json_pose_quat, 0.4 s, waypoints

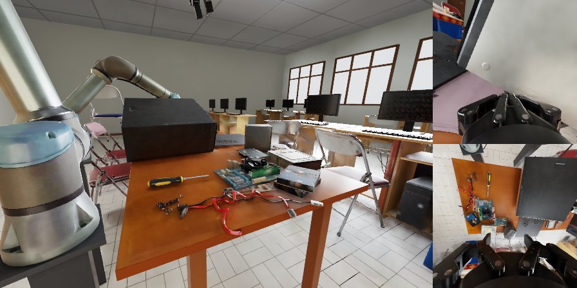R 456 -205 561, 37 9 -92, 18 97 17, 82. L 594 394 109, -22 -86 -45, -90 0 44, 0. Camera 82 -757 271, 59 77 -24, 79 -61 0
{"right": {"position": [0.456, -0.205, 0.561], "rotation": [0.184, 0.102, 0.975, 0.066], "gripper": 0.082}, "left": {"position": [0.594, 0.394, 0.109], "rotation": [0.482, 0.678, -0.516, 0.203], "gripper": 0.000}}

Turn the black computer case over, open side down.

{"left": {"position": [0.591, 0.378, 0.089], "rotation": [0.483, 0.677, -0.517, 0.203], "gripper": 0.001}}
